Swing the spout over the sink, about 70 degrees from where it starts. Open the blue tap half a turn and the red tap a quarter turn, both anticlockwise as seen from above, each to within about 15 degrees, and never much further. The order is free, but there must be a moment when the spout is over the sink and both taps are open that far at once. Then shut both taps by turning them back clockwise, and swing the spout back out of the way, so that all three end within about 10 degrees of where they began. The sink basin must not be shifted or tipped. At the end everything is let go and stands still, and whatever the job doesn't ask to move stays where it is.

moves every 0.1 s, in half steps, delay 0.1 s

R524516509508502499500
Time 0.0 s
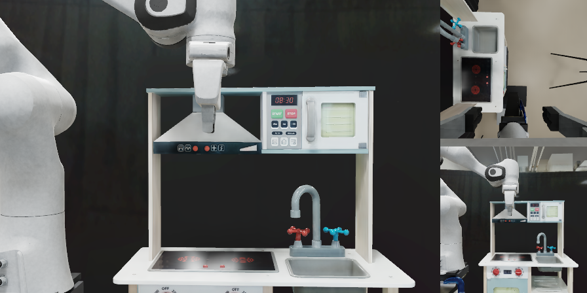C501 R493499474498600500496500400077e382411478

R550530518519504500500
R566540521523504501500
R565536519521502501500
R560530523523502499500
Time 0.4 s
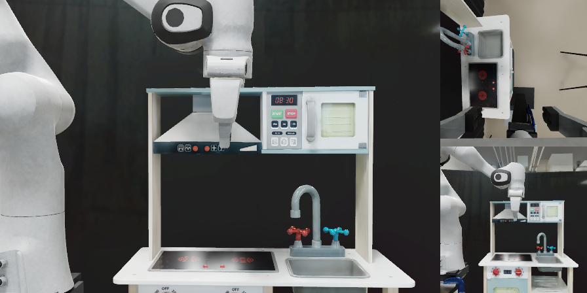C501 R504506477498599514494514401077e395407476

R556532524523504499500
R559536521521504500500
R560536525521504500500
R559532527523504499500
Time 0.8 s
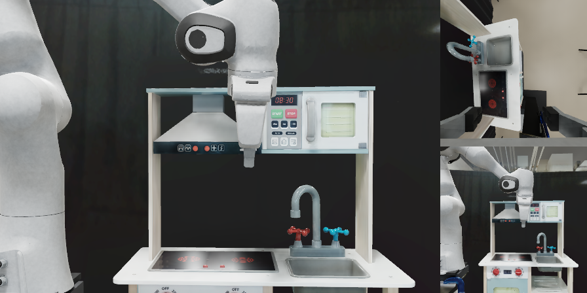C501 R515513483499596529491529405077e412405474

R557534526523504499500
R557534528523504499500
R555532528521502500500
R556534530521502500500
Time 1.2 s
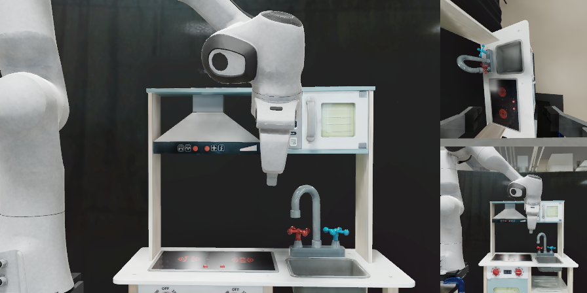C501 R527521489500589545488545411077e430407476

R556534530523504499500
R552530530523504499500
R550532532523504499500
R552532538523504499500
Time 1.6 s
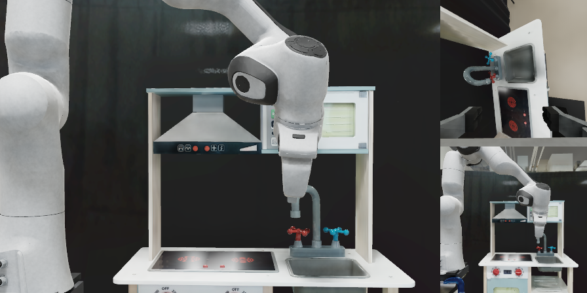C501 R536526495501582557486556419077e442411477

R549530535521504500500
R547532535523504499500
R546528540525504498500
R539526536521504500500
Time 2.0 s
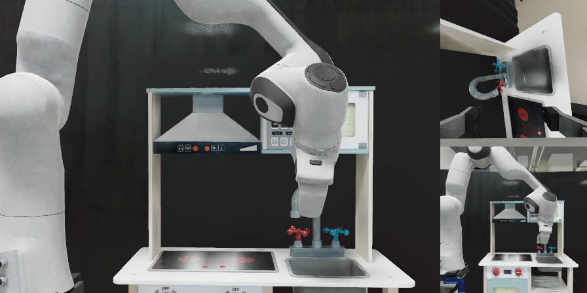C501 R546533504504571571483570431077e456418479

R538528540521504500500
R540526546527504498500
R534522535521504500500
R533528538521504500500
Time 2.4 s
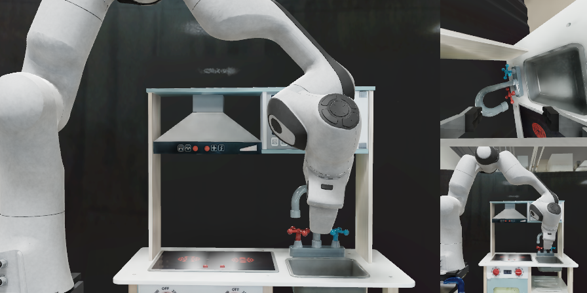C501 R552538511506560580481579442077e464423479

R532520548527504498500
R522516537521504500500
R518522530519504500500
R517508532523504499500
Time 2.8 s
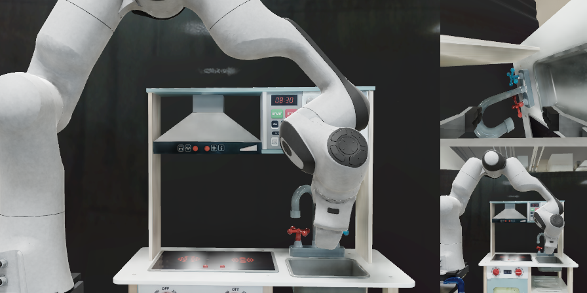C501 R557542518508548587480587454077e472430479

R518510536520504498500
R513518527516504499500
R510506524516504499500
R507504521516502499500
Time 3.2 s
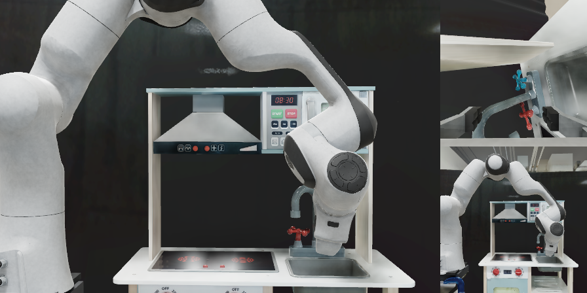C501 R559543526511535593479592467077e475435478

R507508517515502500500
R506504511508502499500
R505502509504502499500
R504502511504502499500
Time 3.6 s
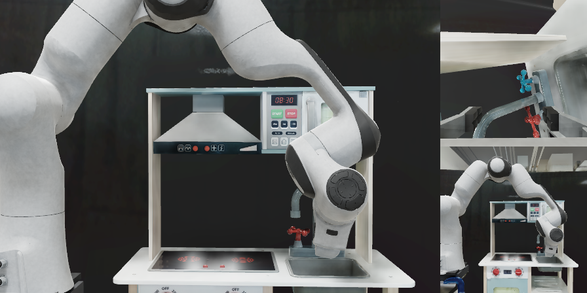C501 R560544528512529595479594474077e478437477

R505504515506502500500
R504508513
R505506509
R503502503
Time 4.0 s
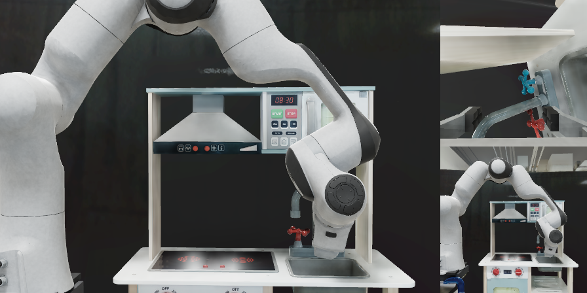C501 R560545531512526596479595476077e478438478

hold
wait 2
R503504522502500499500
R503506543
R505506553
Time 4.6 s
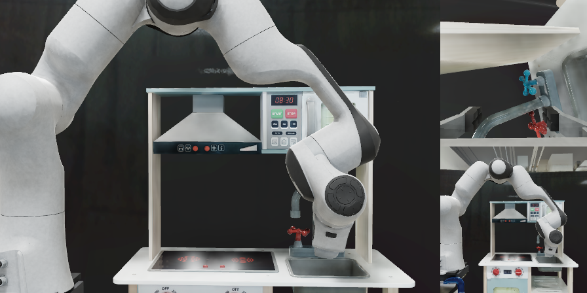C501 R561545535512525596479595478077e479439479

R507502546
R514498518501502497500
R520500498501502496500
R521502487499504490500
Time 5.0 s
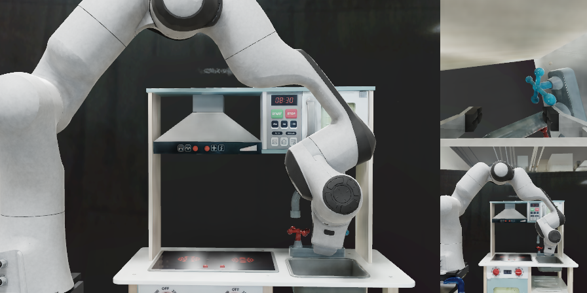C501 R564546540514525596482596477077e480441481

R519500488498504488500
R519500494498504486500
R520500498497504484500
R521500506498504486500
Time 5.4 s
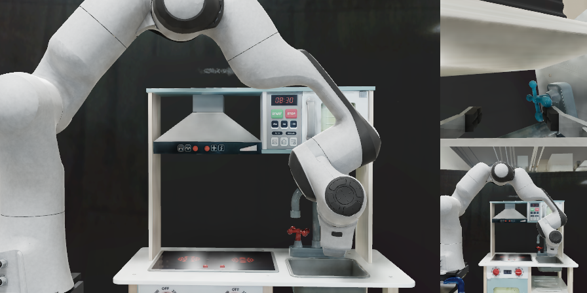C501 R567545538519525595490597476077e481442481

R516502512498502488500
R516502516497500490500
R515502514497498490500
R505500490499498496500
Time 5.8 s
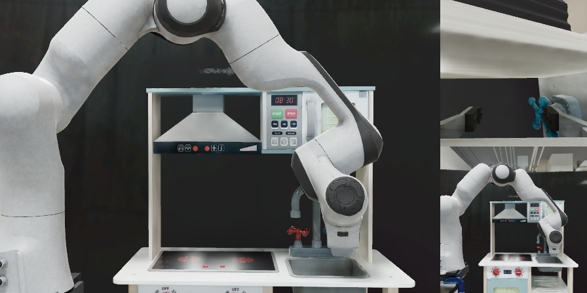C501 R570545540521525594498597474077e481443481

R497500465501500502500
R485500454503500510500
R478496465504500513500
R469498489502496520500
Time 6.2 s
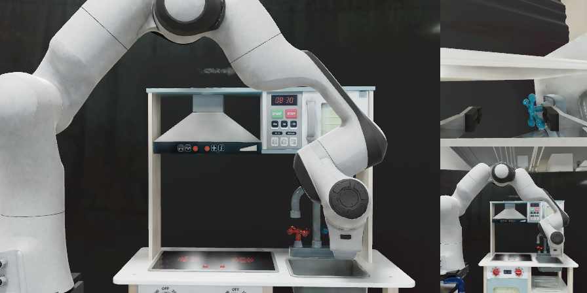C501 R568546533520525595491597477077e481442479

R464498499504492524500
R463498508504492520500
R468500512502496514500
R483500531500498506500
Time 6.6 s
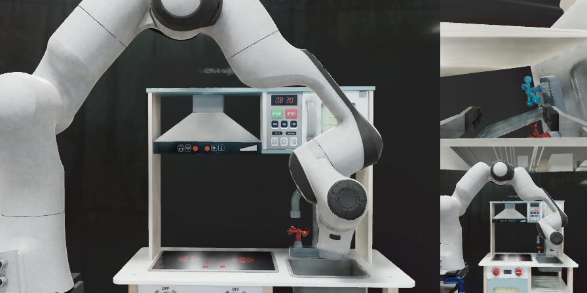C501 R562546535513524596480596478077e480441479

R500496544
R508498531
R514502504499502496500
R520502483500504494500
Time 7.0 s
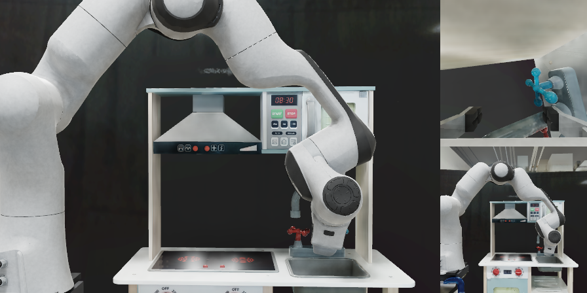C501 R562546541513525596481595477077e480441481

R524498482498504488500
R518500492498502486500
R512500498497502490500
R511500501498502492500
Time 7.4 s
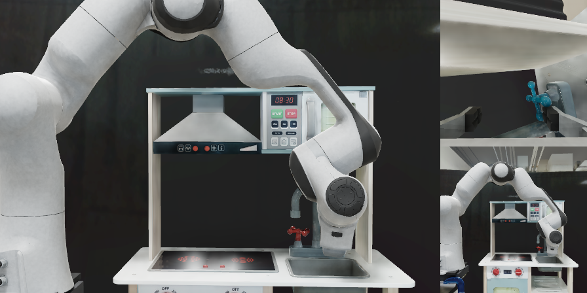C501 R567545538518525595488597477077e481441480

R514500504497502490500
R514500506499504490500
R513502508499502492500
R511502509499500492500
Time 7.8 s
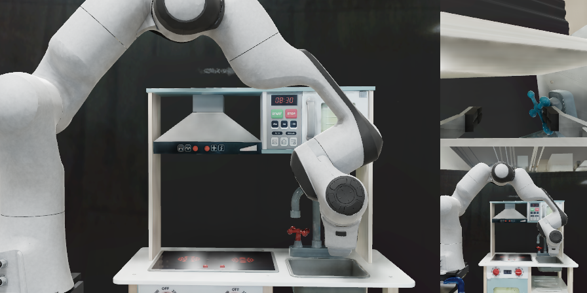C501 R569545539521525595494597476077e481442480

R511502507498500494500
R506500504
hold
hold
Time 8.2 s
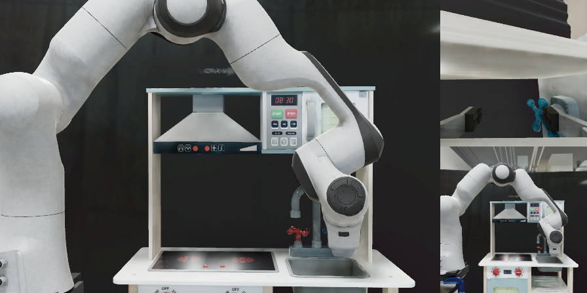C501 R570545539521525594496597475077e481443481

hold
R498500486
R495500472501500502500
R478498450501502502483
R460496441500504500483
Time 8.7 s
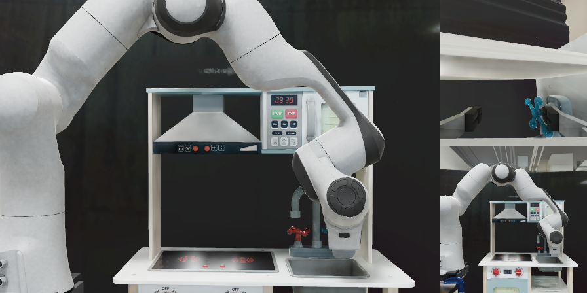C501 R569546534522525594495597475064e480441479

R459496450
R451496472500512500491
R441498486500520500481
R423500489499524498493
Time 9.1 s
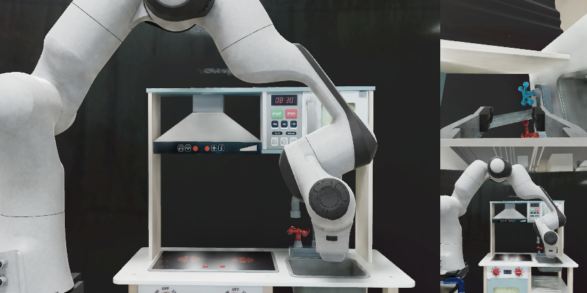C501 R559546527530525592493597476031e476435476

R449496491499514498511
R457496497500516500482
R447500505500520500482
R419500509500526500500
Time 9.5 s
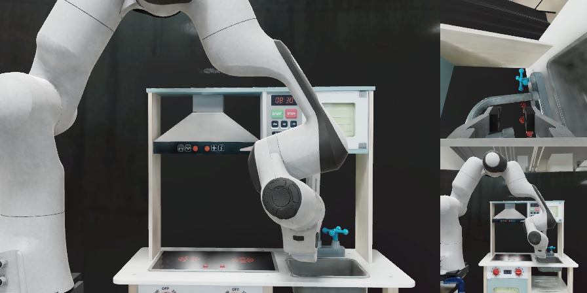C501 R548546526542525587490597476015e470429476

R445496505500518500509
R468496525499512498484
R474498548500508500484
R457502562500510500500
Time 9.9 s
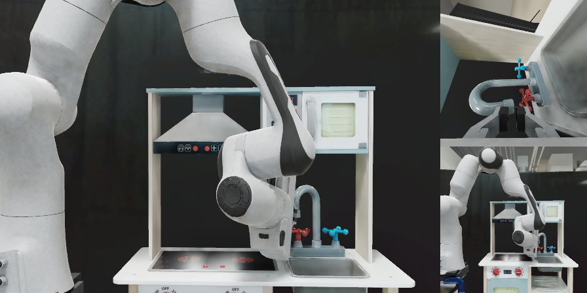C501 R539545531551525582488597478003e465424478

R486498555498506501496
R524496543500500500492
R537498509500496500500
R522504478500494500500
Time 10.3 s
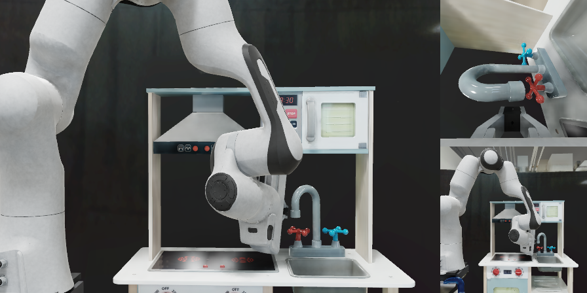C501 R540545541552525582488597478000e465424481

R516504453500492500500
R525498454502488499500
R536500467501486502500
R536502476501486502500
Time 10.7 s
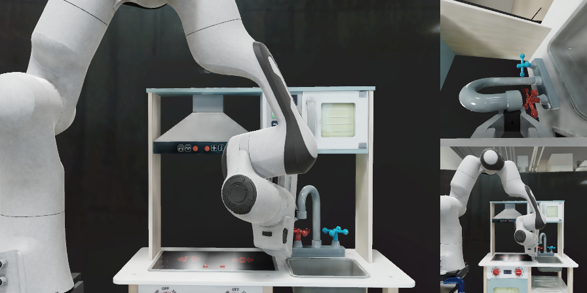C501 R544545531546526585489597477000e467426479

R527500485500490500500
R522500491502490499500
R520500496501490502500
R523502495501490502500
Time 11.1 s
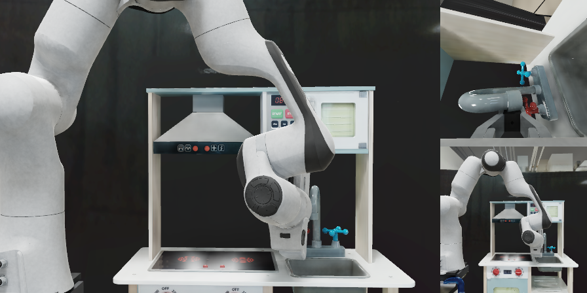C501 R549545529540525588491597476000e470428477

R519502494500494500500
R510502497
R510500497501496502500
R513500500501494502500
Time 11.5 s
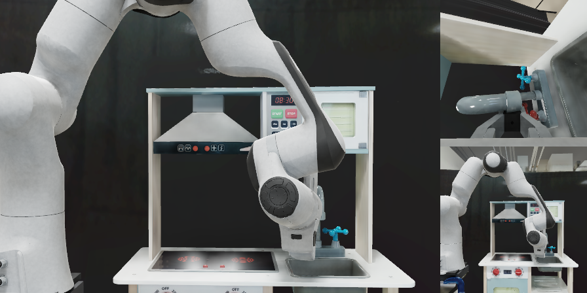C501 R552545529538526589492597476000e472430477

R516500499500494500500
R515502500500494500500
R508500499
R504498499
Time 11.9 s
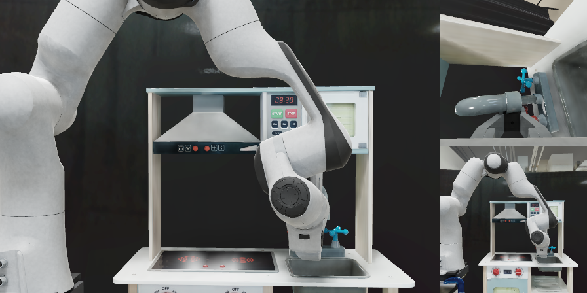C501 R555545529534526590493597475000e473432477

hold
hold
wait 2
R480500504503506501514
R459500509501514502507
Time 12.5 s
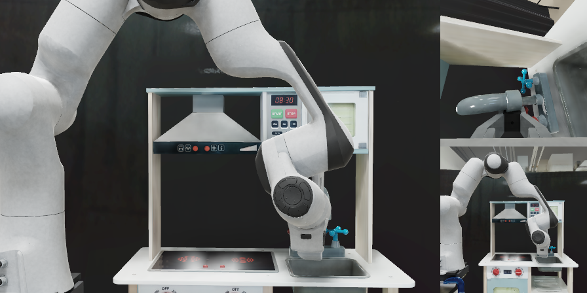C501 R554545529535525590492597476001e472430477

R435500508500522500530
R428496504497524499519
R454496500499516498517
R461500515499514498524
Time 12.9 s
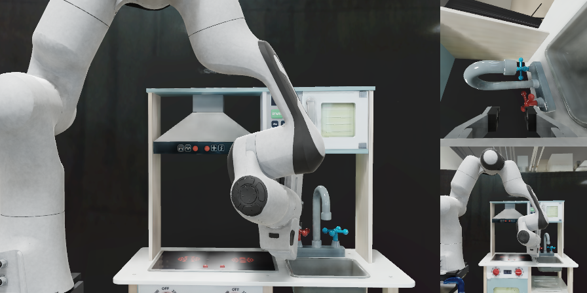C501 R541545530547526584488597477032e467425479

R462500531500516500523
R460502557501508502533
R477498571501498502517
R508498550501496502511
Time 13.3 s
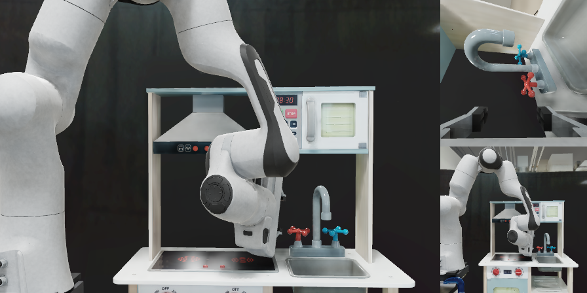C501 R535544540551525583487597479076e464424482

R519506538
R525504538
R523502532
R513504502
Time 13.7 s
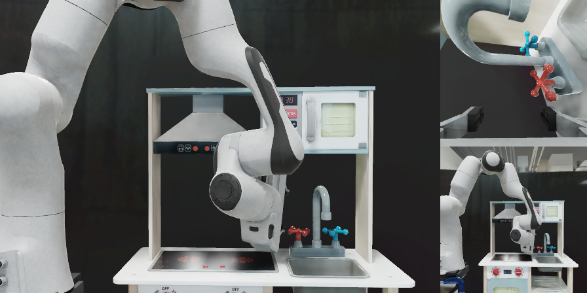C501 R539545548550526583486597478073e466425484

R508500466
R507500468
R507498483502496499500
R511500490
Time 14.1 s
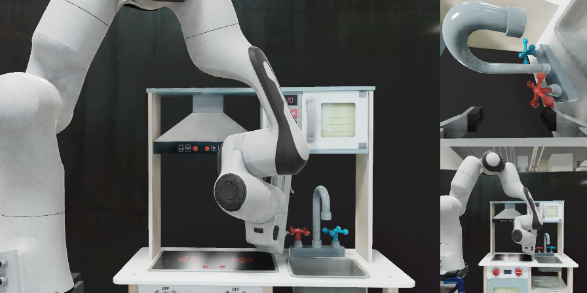C501 R540545543550525583486597478073e467426483

R514500485
R515502487500498500500
R511502494
R515502495500496500500
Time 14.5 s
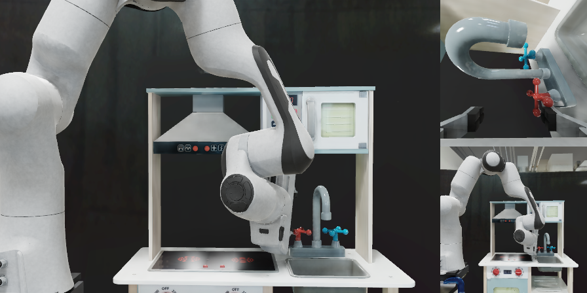C501 R543545540548525584487597478073e467426482

R513502494
R512502498497488497500
R513502500496482493500
R513502500498488494500
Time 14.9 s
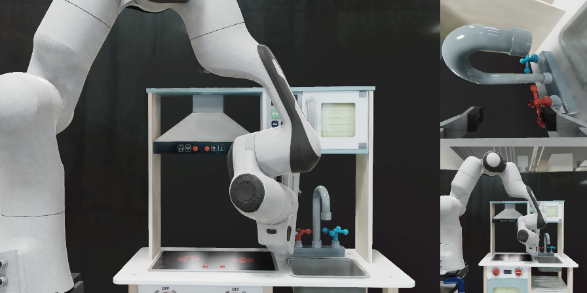C501 R545545540542526587491597475073e468427482

R506504500
R498502501
hold
hold
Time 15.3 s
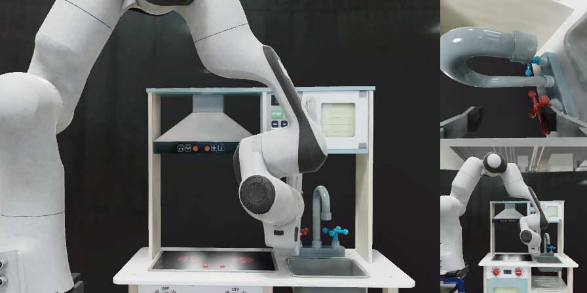C501 R546545540542525587492597476073e469428482

hold
R491498505501510504500
R482498508502522508500
R478500518502516506500
R487498523
R493500498
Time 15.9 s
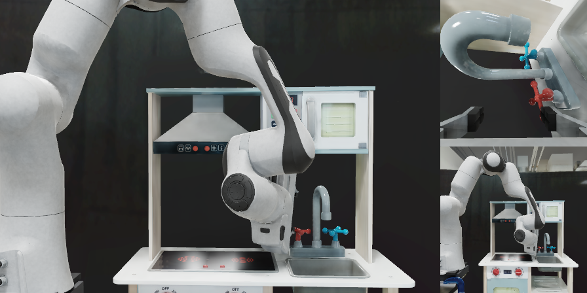C501 R542545543548525584487597478073e467426482

R488504475500504500500
R489502459
R498498461
R519498467497488499500
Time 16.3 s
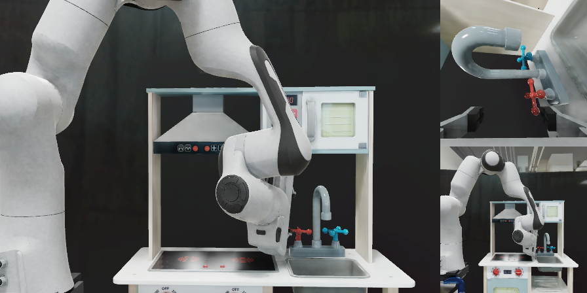C501 R541545536549525583488597478073e467426481

R530500469496478495500
R539502485493476485500
R535506499491478478500
R522506529493486485500
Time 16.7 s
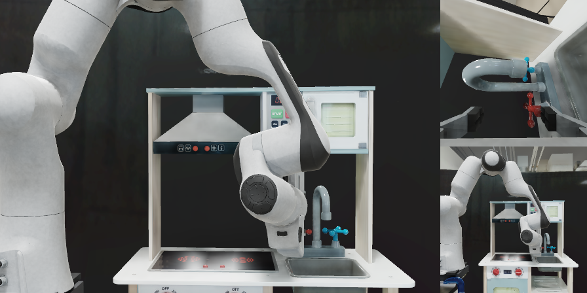C501 R548545534539525588502596472073e469428480

R518502536496494495500
R512502530
R495504512501502504500
R484502497503504510500
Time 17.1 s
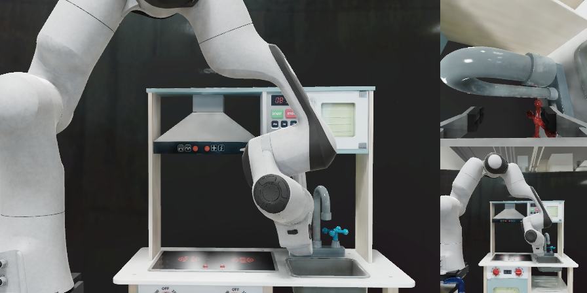C501 R550545539538526589503596471073e471429481

R482502495502502508500
R487496498504506507500
R489498499506512511500
R485500499506514513500
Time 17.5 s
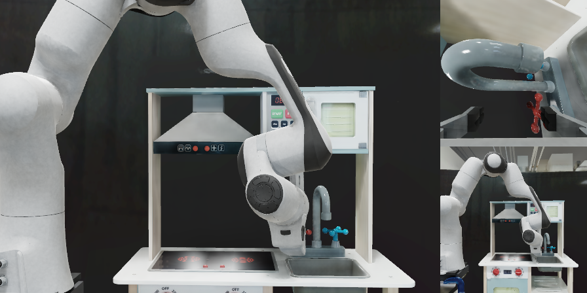C501 R547545539541525588495597474073e470428481

R487498504503512510500
R490498507502514508500
R492500507502510506500
R495502504
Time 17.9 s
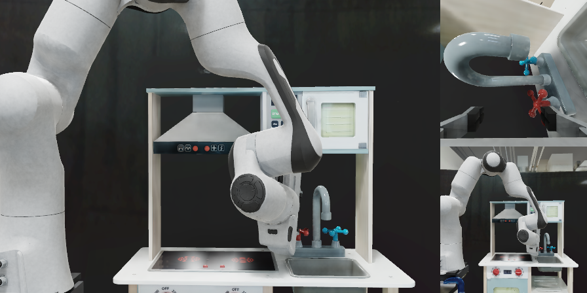C501 R544545540547526584487597478073e468427481

hold
hold
hold
hold
